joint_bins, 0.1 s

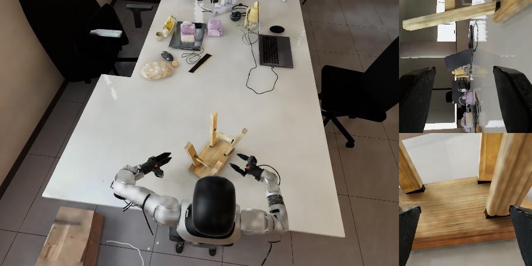R joints -7 -42 12 10 41 2 54, 307 -114 92, 51 85 -14, 84 -53 -12, 62. L joints -47 76 -101 30 36 -38 73, 284 196 109, 61 -79 -5, -4 2 -100, 39. Camera -146 40 1057, 52 3 -86, 9 -100 3

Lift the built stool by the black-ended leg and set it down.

120 129 130 140 127 128 133 202 127 129 127 131 129 124 130 131
